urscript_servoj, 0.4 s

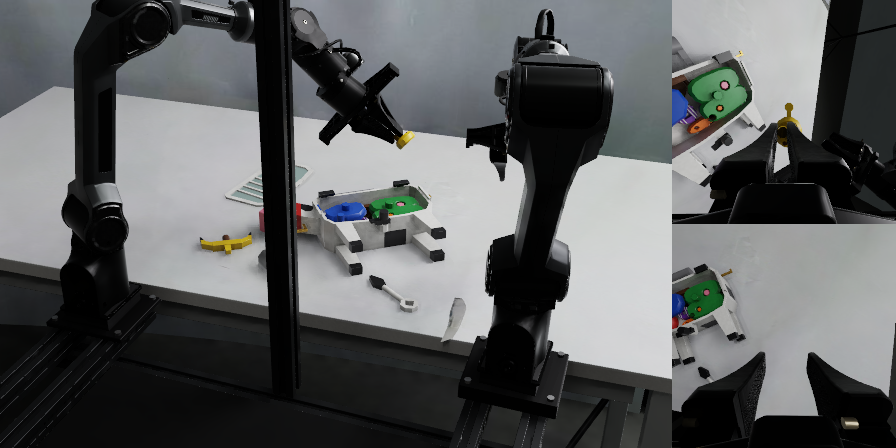R joints 14 62 -41 0 47 -1, 243 -263 182, 45 6 -89, 13 -99 0, 44. L joints -34 100 -77 -38 40 -26, 308 -56 195, 25 -71 -66, 7 -66 74, 10. Camera -943 -322 740, 84 24 -49, 27 -96 0
servoj([0.2496, 1.0780, -0.7131, 0.0076, 0.8276, -0.0193]) # right
rq_move(143) # right
servoj([-0.5899, 1.7445, -1.3408, -0.6656, 0.6977, -0.4569]) # left
rq_move(230) # left

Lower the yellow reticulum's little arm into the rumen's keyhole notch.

servoj([0.2544, 1.0801, -0.7108, -0.0018, 0.8052, -0.0039]) # right
rq_move(145) # right
servoj([-0.6456, 1.7721, -1.3377, -0.4449, 0.6892, -0.3181]) # left
rq_move(255) # left
